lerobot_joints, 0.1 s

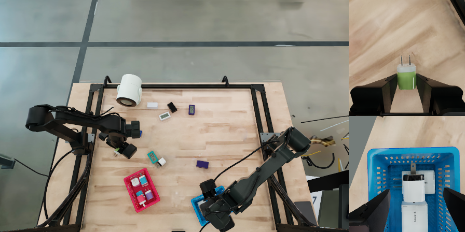R joints 41 109 82 -43 6 17, -269 -124 89, -13 31 -94, 92 38 0, 53. L joints 7 81 40 -56 9 -49, -10 289 36, -17 11 -98, 56 83 0, 29. Camera -292 21 1027, 43 0 -91, 0 -100 0
{"right_j1.pos": 40.9, "right_j2.pos": 109.5, "right_j3.pos": 82.0, "right_j4.pos": -43.4, "right_j5.pos": 5.7, "right_j6.pos": 17.3, "right_grip.pos": 66, "left_j1.pos": 6.7, "left_j2.pos": 81.4, "left_j3.pos": 39.8, "left_j4.pos": -56.5, "left_j5.pos": 9.0, "left_j6.pos": -48.8, "left_grip.pos": 36}

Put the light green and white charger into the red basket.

{"right_j1.pos": 40.9, "right_j2.pos": 109.5, "right_j3.pos": 82.0, "right_j4.pos": -43.4, "right_j5.pos": 5.7, "right_j6.pos": 17.3, "right_grip.pos": 67, "left_j1.pos": 6.7, "left_j2.pos": 79.4, "left_j3.pos": 42.8, "left_j4.pos": -61.7, "left_j5.pos": 9.0, "left_j6.pos": -48.8, "left_grip.pos": 0}
